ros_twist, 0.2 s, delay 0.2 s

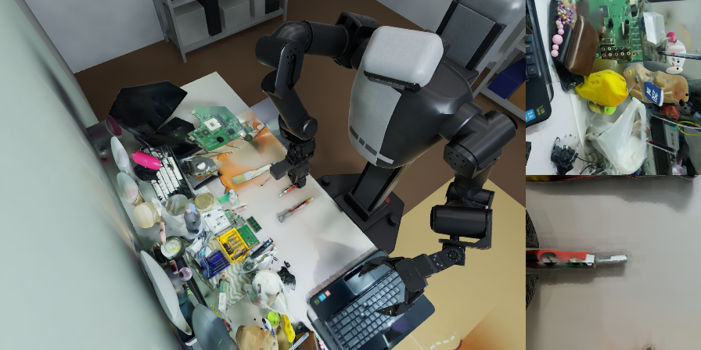R 244 -131 21, 0 -1 -100, 4 -100 1, 24. L 380 337 194, 78 -22 -58, -27 -96 0, 92. Camera 701 301 1085, -30 -43 -85, -82 57 0

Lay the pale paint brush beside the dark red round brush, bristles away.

right_twist: {linear: {x: 0.019, y: -0.019, z: 0.049}, angular: {x: 0.03, y: 0.00, z: -0.40}}
right_gripper: {position: 0.031}
left_twist: {linear: {x: 0.000, y: 0.000, z: 0.000}, angular: {x: 0.00, y: 0.00, z: 0.00}}
left_gripper: {position: 0.092}
